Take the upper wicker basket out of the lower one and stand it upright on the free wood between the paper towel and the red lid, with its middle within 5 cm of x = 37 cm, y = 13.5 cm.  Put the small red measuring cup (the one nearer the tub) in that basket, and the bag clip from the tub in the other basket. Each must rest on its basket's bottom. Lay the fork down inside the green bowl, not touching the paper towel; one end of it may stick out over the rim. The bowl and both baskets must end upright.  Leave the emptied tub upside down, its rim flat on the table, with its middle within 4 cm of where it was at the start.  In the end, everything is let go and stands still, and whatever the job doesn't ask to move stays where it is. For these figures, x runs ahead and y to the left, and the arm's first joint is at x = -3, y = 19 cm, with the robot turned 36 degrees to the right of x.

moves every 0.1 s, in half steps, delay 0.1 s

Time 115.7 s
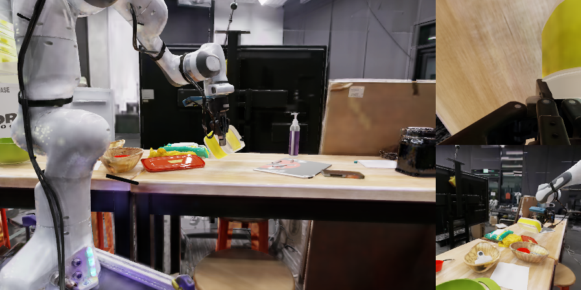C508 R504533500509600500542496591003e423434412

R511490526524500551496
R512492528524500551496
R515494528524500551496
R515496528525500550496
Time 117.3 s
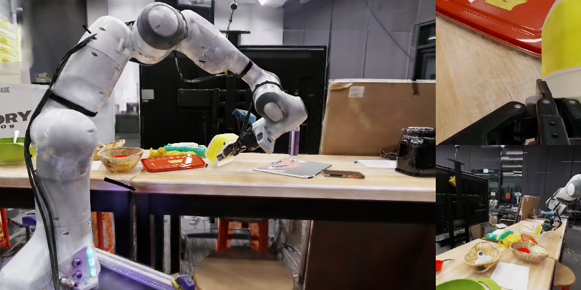C508 R501546502422552535545509589003e458455435

R524504521518500522496
R521506520516500519496
R520506521516500519496
R517510520517500520496
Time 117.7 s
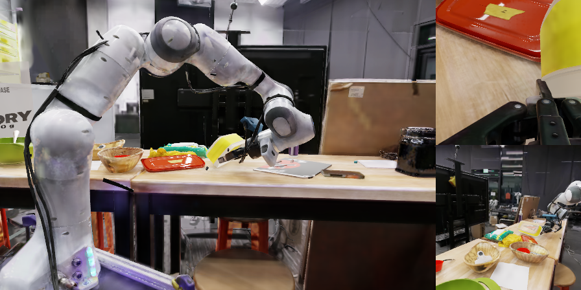C508 R502548503416539538544509589003e466463436

R517514518518502522496
R521512515515502517496
R522508513512502509496
R522504513509502504496
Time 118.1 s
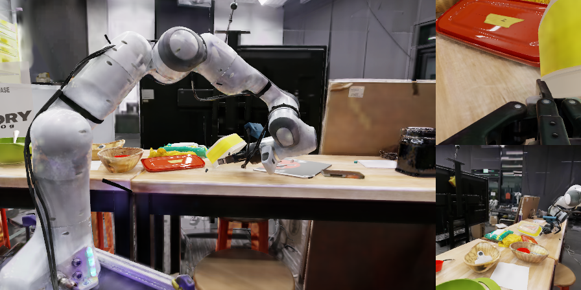C508 R501549503413530539543509590003e469467436

R520502514507502500496
R520502514507502500496
R520502514507502500496
R519502512507502500496
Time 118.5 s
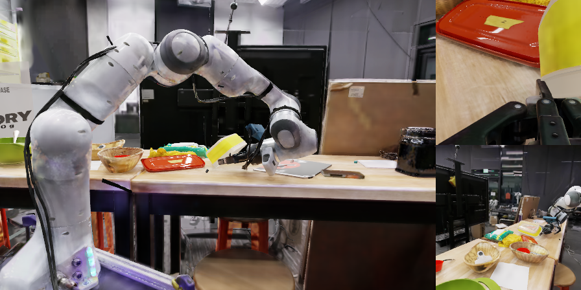C508 R502550503412529539543508590003e470469436

R517502509504504500496
R513500506
R508500502
hold
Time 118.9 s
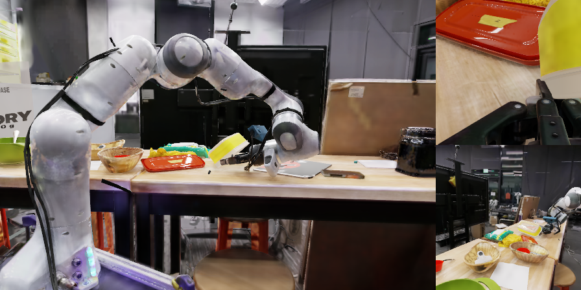C508 R504550505413527540543507590003e472471436

hold
hold
hold
R498498501502500499540
R498498501502500499540
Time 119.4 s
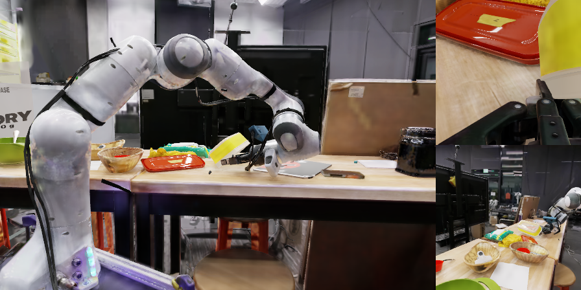C508 R504550505413527541544506590005e472471436

R508502498499500494540
R516506492496500489540
R525508487493500485535
R528508481492498484527
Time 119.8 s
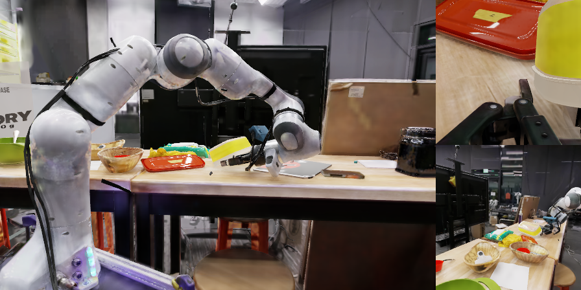C508 R506551505414530542545505589037e472471436

R528510474490496483518
R527510472490496483509
R527510472491494485500
R528508474492494486500
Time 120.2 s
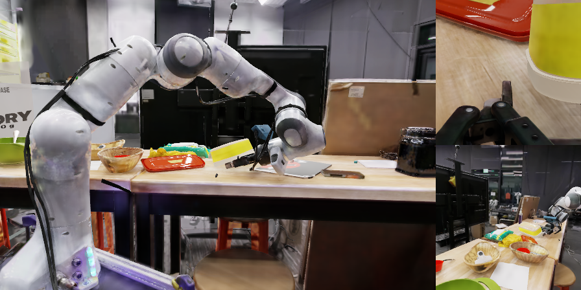C508 R511553504417537542546505588060e472471436

R528508474493494488500
R531508474494494490500
R533510473495496491500
R535512472494496494500
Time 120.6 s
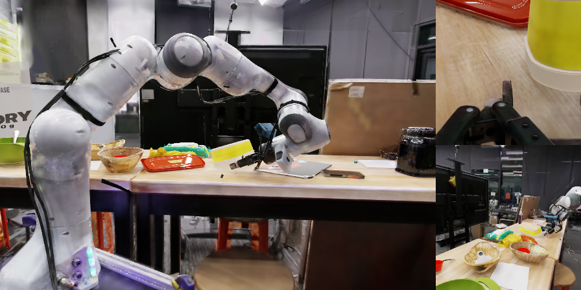C508 R515553502419542541546504588059e473471435

R536508471494494494500
R536504471493494492500
R534486471492494491500
R532470472490494487500
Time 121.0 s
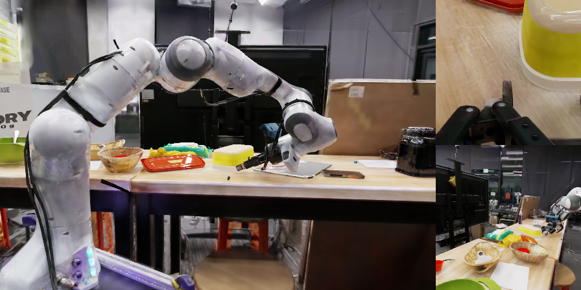C508 R521554500421546541547503588059e474473434

R531444470488494484500
R528424469483494480500
R525398468481496476500
R524380470479496473500
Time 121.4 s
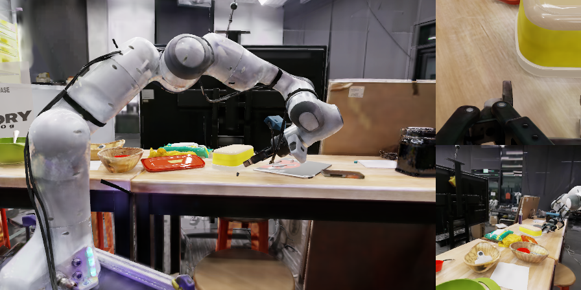C508 R528548497425554539546500589059e474472433

R511406475482498481500
R498440480484498489500
R488478484487498498500
R485502486488498503500
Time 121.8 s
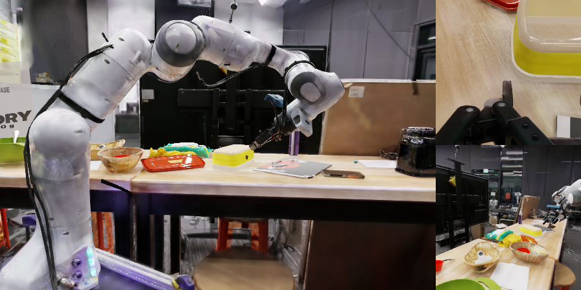C508 R532534496432563537546498589059e470466432

R485508486489498504500
R485506486490498503500
R486502488492498502500
R488498491495500503500
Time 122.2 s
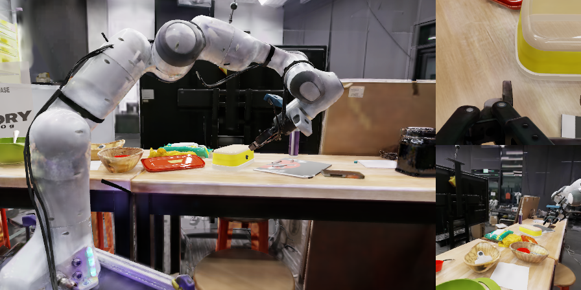C508 R531535495432564534546501589059e470465432

R491496493
R495496496
R496496498
R497496499
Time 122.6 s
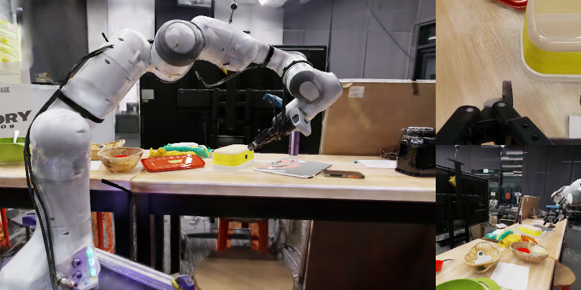C508 R530535494431564533546504589059e470465432

R497496499
R497494499
R498494501
R498496501
hold
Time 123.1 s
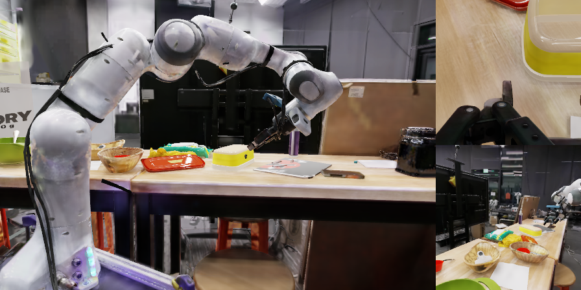C508 R530534494431564533546504589059e469465432

hold
hold
hold
hold
